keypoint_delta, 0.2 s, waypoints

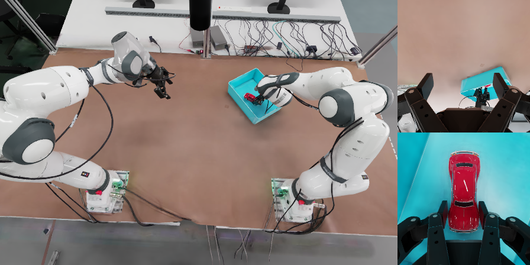R 389 1087 711, -29 93 23, 62 1 78, 47. L -138 825 595, 43 90 -3, 5 1 100, 88. Camera 1127, 1 92 40, 100 -1 0

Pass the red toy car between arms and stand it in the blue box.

R501501502526499534475498470 L501500503501500499501500499
